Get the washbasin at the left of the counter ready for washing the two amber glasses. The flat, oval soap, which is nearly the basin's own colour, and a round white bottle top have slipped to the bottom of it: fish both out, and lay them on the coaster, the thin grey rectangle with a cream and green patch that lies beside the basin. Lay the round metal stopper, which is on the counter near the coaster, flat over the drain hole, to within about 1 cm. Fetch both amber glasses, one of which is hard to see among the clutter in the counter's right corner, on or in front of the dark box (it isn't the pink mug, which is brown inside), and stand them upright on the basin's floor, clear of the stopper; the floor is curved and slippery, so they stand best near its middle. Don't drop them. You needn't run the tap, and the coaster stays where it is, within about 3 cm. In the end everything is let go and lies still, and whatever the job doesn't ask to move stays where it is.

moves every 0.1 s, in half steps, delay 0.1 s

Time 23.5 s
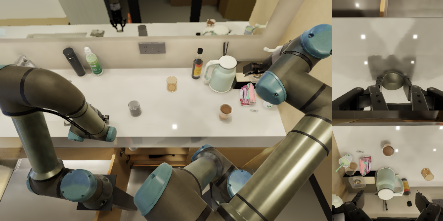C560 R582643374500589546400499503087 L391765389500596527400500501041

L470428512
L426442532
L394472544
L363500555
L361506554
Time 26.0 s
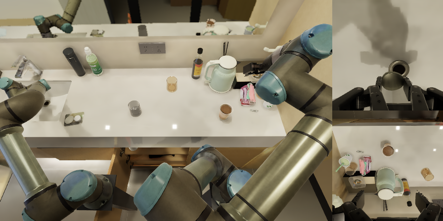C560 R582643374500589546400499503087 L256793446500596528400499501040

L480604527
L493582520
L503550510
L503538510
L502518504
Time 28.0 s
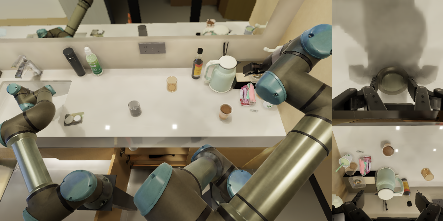C560 R582643374500589546400499503087 L254811450501596528400500501055

L514396476500500500532
L547374461498498501532
L571370454498498501518
L597374451498498501505
L601376456498500501500
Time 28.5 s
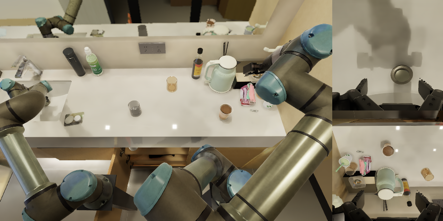C560 R582643374500589546400499503087 L265786440501597525400501500087

L612388459
L620392466498498501500
L633408477497498499500
L640418485496498500500
L649436498
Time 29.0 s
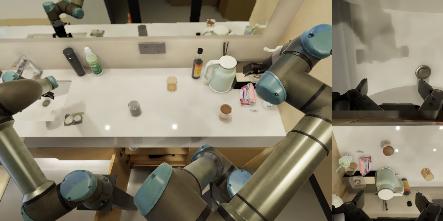C560 R582643374500589546400499503087 L294765432501598522400501499087

L654448506496498502500
L657464516
L659468520496498500500
L660472521
L660472521497498499500
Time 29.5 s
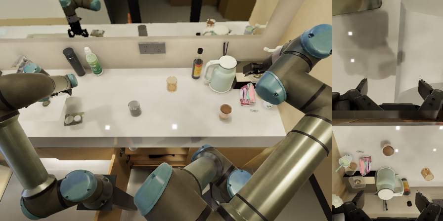C560 R582643374500589546400499503087 L329758434500598518400500498087

L660472521497498499500
L660472521
R508510507 L662474520497498499500
R515522515497500499500 L659474520497498499500
R536554533495500498500 L659474520496498500500
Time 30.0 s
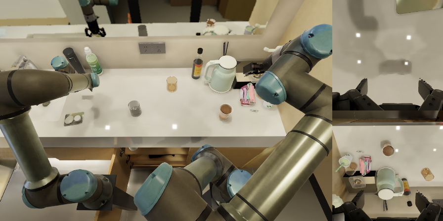C560 R583644375500589546400499503087 L361753438500599516400501496087

R553576546492500498500 L659474520
R571602563489500497500 L661474519497500499500
R577612569488500495500 L662474520497498499500
R582620574486500496500 L662472520
R583620573488500495500 L662472520497498499500
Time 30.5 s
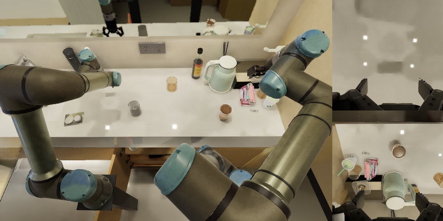C560 R597663387503592540400502502087 L397749442500599512400500495087

R584620575486500496500 L662472520497500499500
R583622573488498495500 L662474520496498500500
R582620574487498498500 L662476520
R584616575489498497500 L661476519496498500500
R583618575488500495500 L663476518
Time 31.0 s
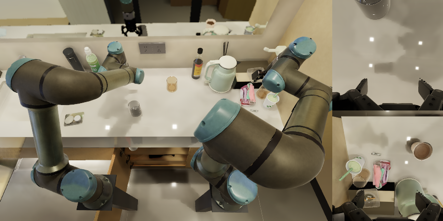C560 R616690403505595531400505501087 L433743446499600509400500494087

R584618575488500495500 L661476519495498498500
R583618575488500495500 L662482516
R584618575488500495500 L664484515495498498500
R582618574488500495500 L665492510
R583620573486500496500 L664496508
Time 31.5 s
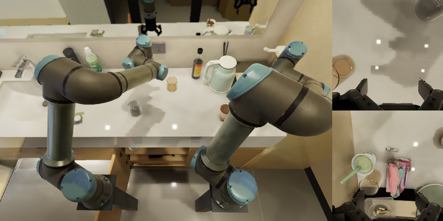C560 R636719422509597521400510501087 L473739450499600505400499492087

R577608569489500497500 L651504504
R569600563489498497500 L636506503
R546570543494498497500 L596506500
R532548528495498498500 L566504500
R513520511 L528500501
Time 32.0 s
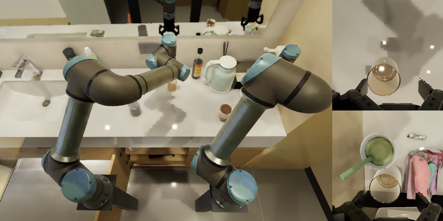C560 R650738434512598514401512499087 L499741450499600505400499492087

R507508508 L514498501
hold
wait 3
R502514499 L504510503
R504528498 L505522504
R506546499 L506546506
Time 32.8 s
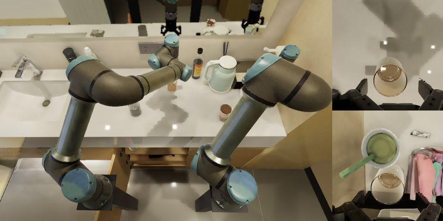C560 R651741435511598514401512499087 L501742451500600505400500492087

R507556501 L505562504
R506560503 L503568505
R506558503 L501564502
R506544503 L498550501
R505532502 L497538499
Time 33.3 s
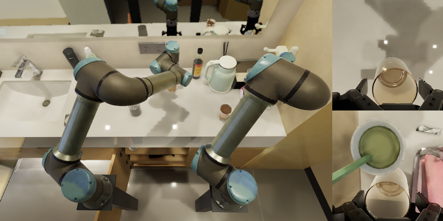C560 R652754435511598514401512499087 L502755452500600505400500492087

R504512503500500500460 L497520499500500500460
R503502501500500500460 L497512499500500500460
R502498499500500500460 L497506499500500500460
R499500498500500500460 L497504499500500500460
R500500500500500500460 L497504499500500500460
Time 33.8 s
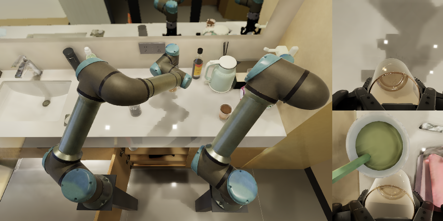C560 R653755436511598514401512499075 L502757452500600506400500492073

R500498500500502500460 L497504499498500501460
R499500498 L496504497
R499500498 L497504499
R500500500 L497504499
L499504498
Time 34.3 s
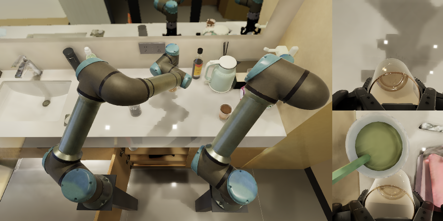C560 R653755436512598514401512500075 L502757452500600505400500492073

L499504498
R500484500 L499488498
R498470501 L497474499
R493426499 L477442496
R489394501 L462418498
R460368494502498499490 L411436492
R437366489 L375468489
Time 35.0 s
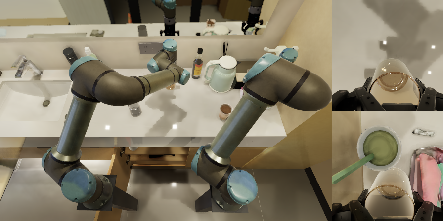C560 R650739435511598514401511500075 L495746451499600505400500492073

R391394476502492499490 L342494487
R369426469500486500490 L342496487
R346468464500484500490 L339498486
R345482467500484500490 L339498486
R341498464502488499490 L339498486502502499490
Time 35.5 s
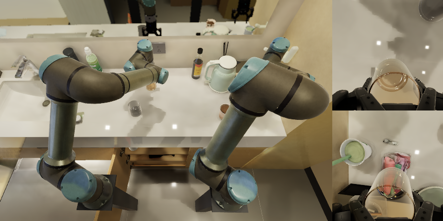C560 R621724428510598515401511491075 L459746447499600505400500492073

R344498465502486499490 L339498486
R343498468502488499490 L339498486
R342498470500486500490 L339498486
R341498476500486500490 L339500486
R340498479500486500490 L339500486
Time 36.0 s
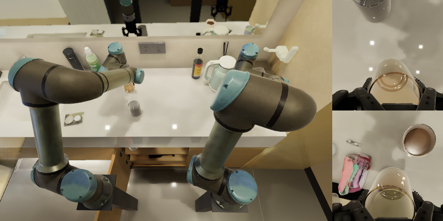C560 R585725421508598516403511480075 L422747443500600505400500493073

R339498486502486499490 L339500486
R338498489502488499490 L339500486
R337498494500486500490 L339500486
R337498498500488500490 L338500484
R337498503500486500490 L338500484500502500490
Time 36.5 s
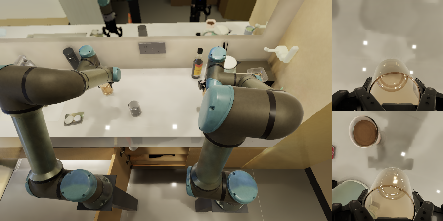C560 R548724418507598516405512470075 L386748440500600505400500493073

R338500505500488500490 L339502486
R336498506500486500490 L337502487
R337500507500486500490 L339502486
R338500505500486500490 L336502485
R339500506500488500490 L339504486
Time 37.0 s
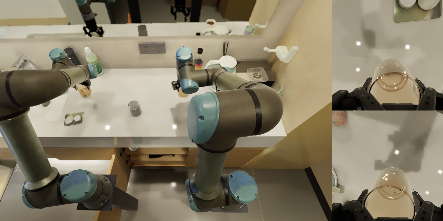C560 R512724419505598517409512460075 L349748436500600505400500494073

R336500506500488500490 L336504485
R336500506500486500490 L339504486
R336500506500486500490 L338502484500502500490
R338500505500486500490 L338502484
R336500506500488500490 L337512487
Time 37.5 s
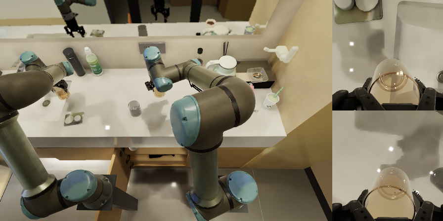C560 R475724420503598517414512451075 L313749432500600505400500495073

R338500505500486500490 L338522489
R336500506500486500490 L343544493
R338502505500486500490 L348556494
R336506506500488500490 L360578499
R337512503500488500490 L367590503
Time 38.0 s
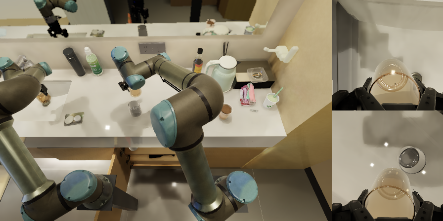C560 R442724421502598518419512443075 L281757431500600505400500495073

R339528502500486500490 L377606504500502500490
R343540502500486500490 L378608506
R351562502500486500490 L411622504
R357574501500486500490 L440632503
R397596500500490500490 L478616501
